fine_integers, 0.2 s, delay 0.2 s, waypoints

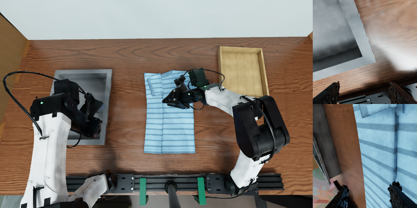R 344 8 62, -1 81 -58, -5 -58 -81, 35. L 197 290 173, -1 -1 -100, -35 -94 2, 44. Camera 64 35 799, 35 3 -94, 1 -100 -3
34404,819,6187,-21908,481,373,3497,19663,29015,17343,30777,-5545,-114,4441

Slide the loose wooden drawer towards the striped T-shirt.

36425,-3171,11187,-22736,158,-823,4050,21688,24026,16343,30824,-4979,-138,4508
